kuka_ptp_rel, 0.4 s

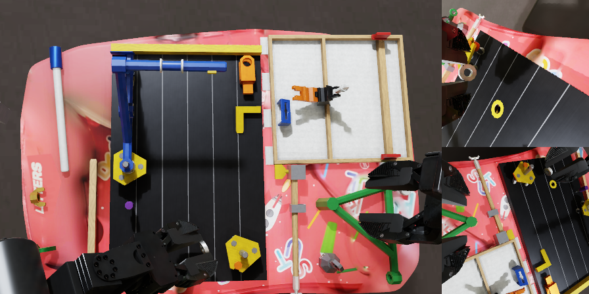R joints 12 -67 8 -121 -15 37 57, 317 -276 147, 5 50 -87, 95 -29 -10, 42. L joints -29 45 -69 -121 -121 -49 -11, 246 -22 78, 11 -60 -79, 85 46 -23, 24. Camera 301 7 858, 14 -8 -99, -1 -100 8

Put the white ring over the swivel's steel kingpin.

R: PTP_REL {A1 -2.82, A2 2.17, A3 5.44, A4 -5.87, A5 2.61, A6 22.46, A7 -6.57}
R: GRIP(36.3)
L: PTP_REL {A1 1.35, A2 -7.17, A3 9.36, A4 5.99, A5 24.47, A6 -9.87, A7 -18.45}
L: GRIP(8.4)
